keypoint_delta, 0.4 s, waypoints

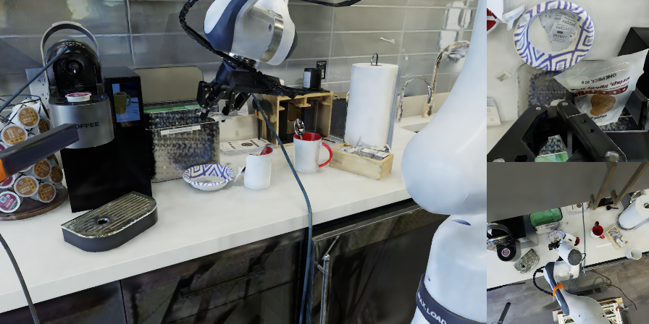R -77 230 908, -40 87 29, -82 -20 -54, 54. Camera 451, 0 36 93, 100 0 0

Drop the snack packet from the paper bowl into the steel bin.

R549450495409457491490476516
